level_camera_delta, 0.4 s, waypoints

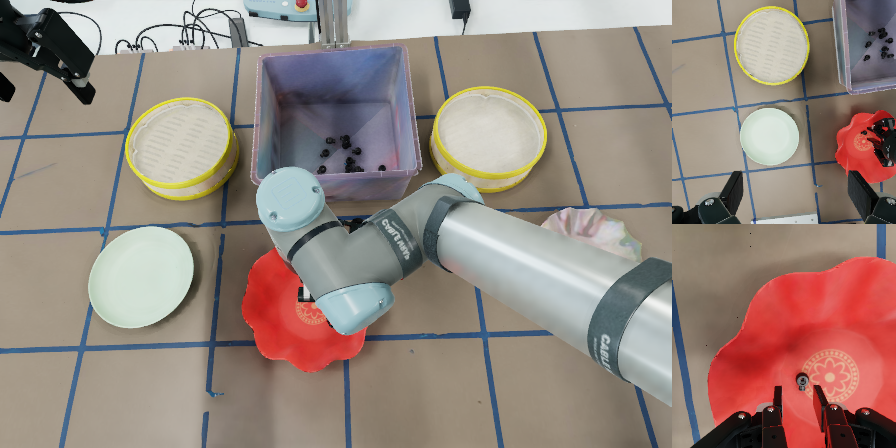R -76 736 229, 0 100 0, -3 0 -100, 32. L -332 363 321, 0 100 0, 100 0 -9, 89. Camera 791, -4 91 41, 100 5 0

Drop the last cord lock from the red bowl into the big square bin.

R501512493500504500499 L500500500500500500501
